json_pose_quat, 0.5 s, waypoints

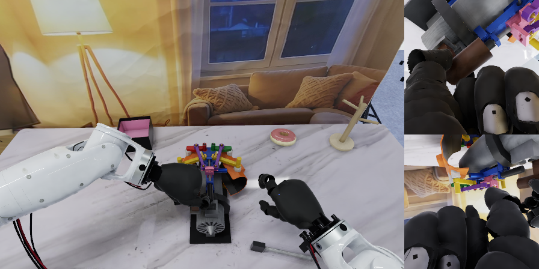R 390 -151 206, 39 63 -67, -91 15 -39, 24, tips -55 -113 190, -44 -147 200, -50 -116 104, -25 -109 113, -14 -106 108. L 393 11 180, 0 -27 -96, 3 -96 27, 23, tips -18 119 208, -7 141 206, -23 116 122, -2 109 119, 11 106 111. Camera 88 -19 703, 71 2 -70, 1 -100 -2
{"right": {"position": [0.390, -0.151, 0.206], "rotation": [0.392, -0.647, 0.647, 0.093], "gripper": 0.024, "thumb": [-0.055, -0.113, 0.190], "index": [-0.044, -0.147, 0.200], "middle": [-0.050, -0.116, 0.104], "ring": [-0.025, -0.109, 0.113], "little": [-0.014, -0.106, 0.108]}, "left": {"position": [0.393, 0.011, 0.180], "rotation": [0.135, 0.991, 0.015, -0.004], "gripper": 0.023, "thumb": [-0.018, 0.119, 0.208], "index": [-0.007, 0.141, 0.206], "middle": [-0.023, 0.116, 0.122], "ring": [-0.002, 0.109, 0.119], "little": [0.011, 0.106, 0.111]}}

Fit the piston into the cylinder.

{"right": {"gripper": 0.028, "thumb": [-0.054, -0.114, 0.190], "index": [-0.044, -0.146, 0.200]}, "left": {"position": [0.395, 0.001, 0.178], "rotation": [0.127, 0.992, 0.023, 0.001], "gripper": 0.000, "thumb": [-0.019, 0.119, 0.208]}}
